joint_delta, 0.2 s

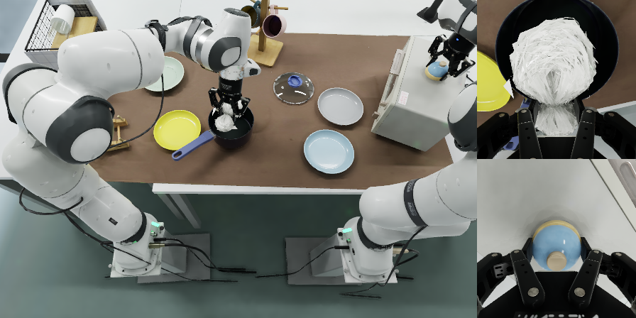R joints -9 -4 -15 -117 -1 113 -137, 492 -622 210, 0 0 -100, 91 42 0, 65. L joints -38 2 -7 -117 -6 102 -19, 344 87 134, -31 11 -94, -35 -94 0, 49. Camera -207 19 930, 44 3 -90, 3 -100 -1

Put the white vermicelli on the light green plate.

R499498499495501503498466 L501509498508500497498461
